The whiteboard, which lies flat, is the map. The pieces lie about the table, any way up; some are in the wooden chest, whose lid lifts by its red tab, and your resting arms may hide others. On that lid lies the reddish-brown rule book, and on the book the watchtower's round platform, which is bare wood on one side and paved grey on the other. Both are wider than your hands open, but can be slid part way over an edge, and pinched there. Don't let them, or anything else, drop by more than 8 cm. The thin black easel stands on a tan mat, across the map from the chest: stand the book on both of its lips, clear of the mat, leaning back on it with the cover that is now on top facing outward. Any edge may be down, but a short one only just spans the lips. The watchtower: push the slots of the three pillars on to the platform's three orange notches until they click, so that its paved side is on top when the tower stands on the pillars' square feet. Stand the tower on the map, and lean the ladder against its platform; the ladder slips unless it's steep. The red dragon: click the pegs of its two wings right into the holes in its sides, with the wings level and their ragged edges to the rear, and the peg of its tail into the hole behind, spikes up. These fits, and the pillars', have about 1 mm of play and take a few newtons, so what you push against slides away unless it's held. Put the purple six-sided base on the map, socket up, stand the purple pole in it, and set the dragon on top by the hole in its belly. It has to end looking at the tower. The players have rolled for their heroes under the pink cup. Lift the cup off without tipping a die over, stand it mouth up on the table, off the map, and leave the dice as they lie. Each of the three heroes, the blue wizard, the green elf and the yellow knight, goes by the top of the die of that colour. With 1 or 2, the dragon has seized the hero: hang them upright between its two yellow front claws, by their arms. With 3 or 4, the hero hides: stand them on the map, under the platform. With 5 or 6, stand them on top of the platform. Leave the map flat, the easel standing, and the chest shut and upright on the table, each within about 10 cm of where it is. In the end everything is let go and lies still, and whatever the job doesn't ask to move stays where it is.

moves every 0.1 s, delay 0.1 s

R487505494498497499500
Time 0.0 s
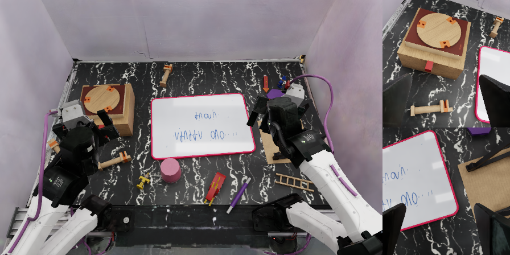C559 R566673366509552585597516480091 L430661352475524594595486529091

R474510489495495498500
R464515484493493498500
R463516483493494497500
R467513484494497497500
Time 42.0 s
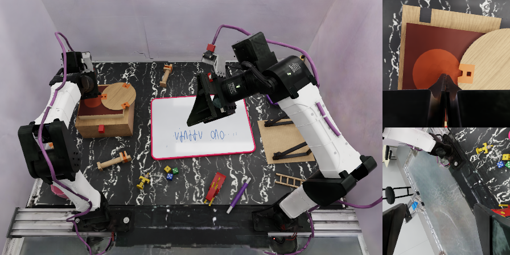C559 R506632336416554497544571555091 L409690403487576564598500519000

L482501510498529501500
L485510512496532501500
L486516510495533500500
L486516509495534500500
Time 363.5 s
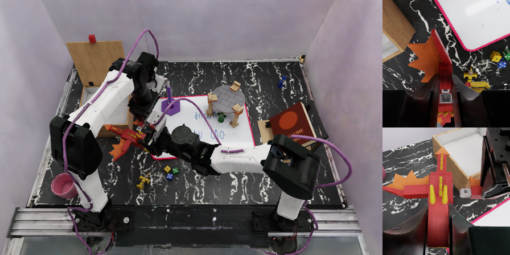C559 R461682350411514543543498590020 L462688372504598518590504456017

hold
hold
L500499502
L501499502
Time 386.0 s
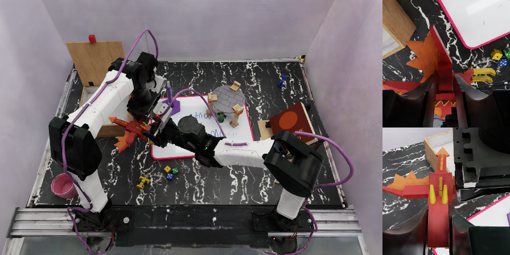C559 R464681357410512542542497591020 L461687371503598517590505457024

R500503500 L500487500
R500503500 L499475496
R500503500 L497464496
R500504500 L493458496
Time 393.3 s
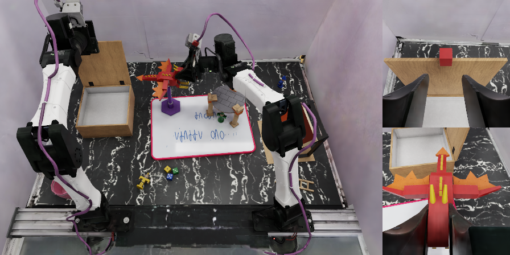C559 R489671410402519512512498599020 L414648427493535593600500507046

R501511500
R501512499
R501511499497501499490
R501510499497501499490
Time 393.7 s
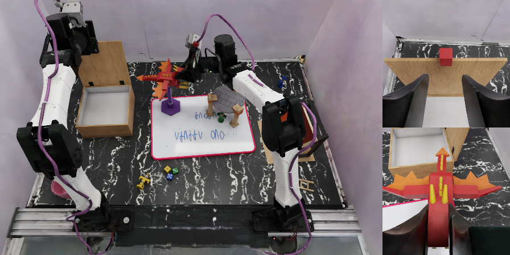C559 R489671410402518512511497599020 L414648427493535593600500507046

R501509499497501499490
R501509499497501499490
R501509499497501499490
R501508500
R501505500
R500503501
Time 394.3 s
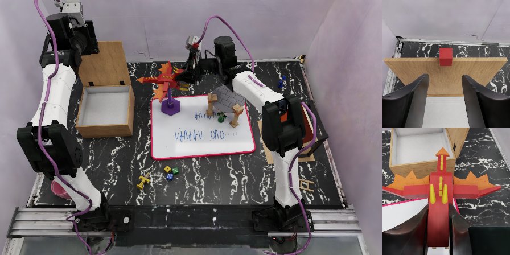C559 R489673410403519512512499599020 L414648427493535593600500507046

R500502501
hold
hold
hold
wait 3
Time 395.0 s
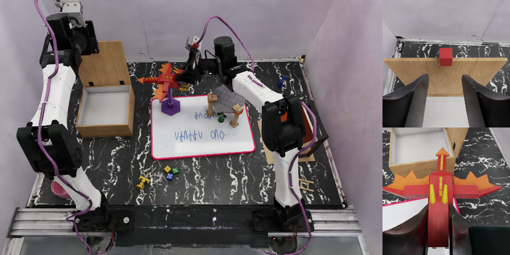C559 R489673410403519512512499599020 L414648427493535593600500507046

hold
R500501500500500500528
R500500500500500500528
R500500500500500500526
R501503499
R501504499
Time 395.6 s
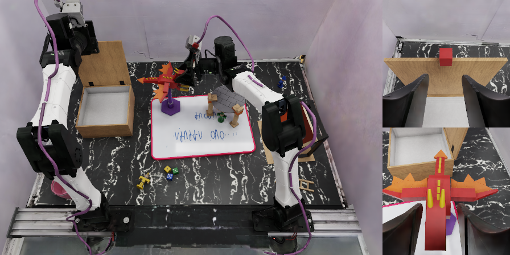C559 R489673410402518513512497599047 L414648427493535593600500507046

R501504499
R501504499
R501504499
R501504499
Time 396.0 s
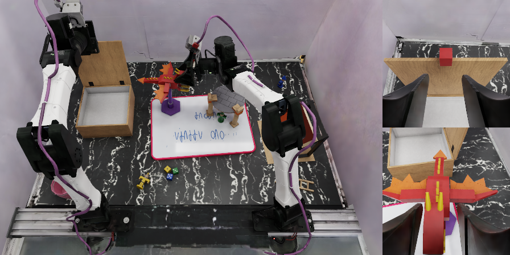C559 R489673410402518513512498599047 L414648427493535593600500507046

R501503499
R501503499
R500502500
hold
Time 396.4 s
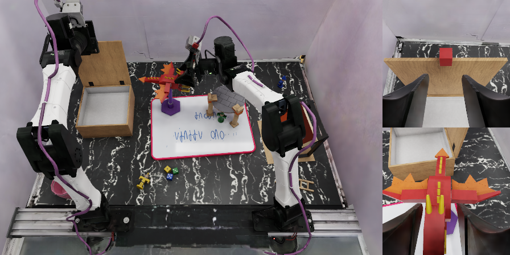C559 R489673410403519512512499599047 L414648427493535593600500507046

hold
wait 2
R508498499 L500501506
R517495498 L499503512
R524493497 L499505518
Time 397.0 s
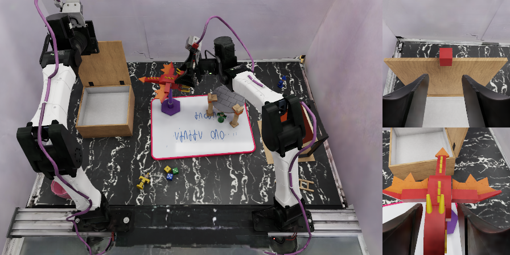C559 R489674410403519512512500599047 L414648427493535593600500507046

R527491496 L498505521
R524491497 L499506521
R520494496 L499504517
R516498495 L499500514
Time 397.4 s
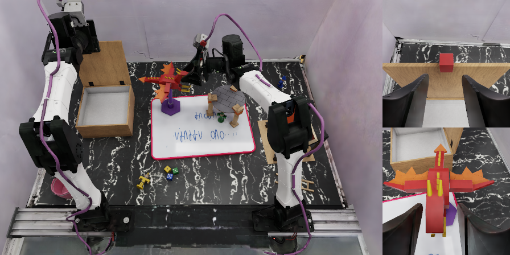C559 R496670410403519514514500599047 L414651431493537593600500507046

R514501495 L499497513
R514501496 L499498513
R514500496 L499500513
R510499496 L499501514
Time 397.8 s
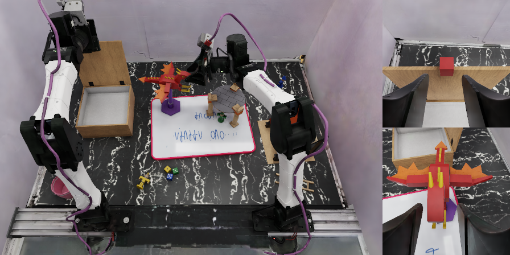C559 R499670409403519514514500599047 L414651432493536593600500507046

R507499496 L499501515
R505500497 L499501515
R504501497 L499501514
R504501497 L500500512502501500495
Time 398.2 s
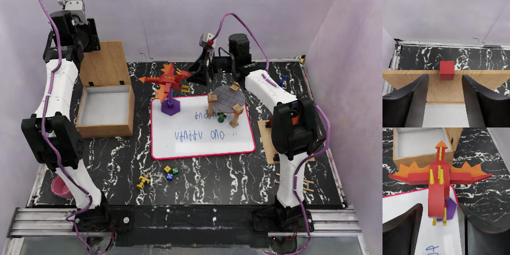C559 R500669409403519513514500599047 L413651433493536593600500507046

R504501498 L500499511502501500495
R504501498 L500498510502500500493
R503500499 L499498510502500500494
L499498510502500500495
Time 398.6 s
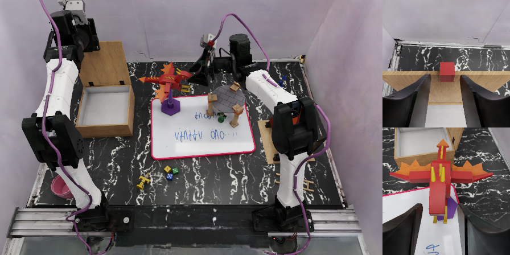C559 R501670408403519512512500599047 L413651434493536593600500507038

L499499508
L500500505
L500499502
L500497501
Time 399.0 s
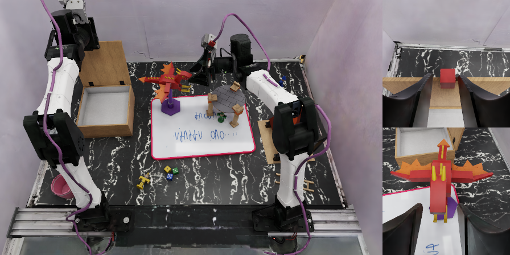C559 R501670408402519512512499599047 L413652436493536593600500507037

L500497500501500500495
L500499500500500500495
L500501500500500500493
L500502499499500500493
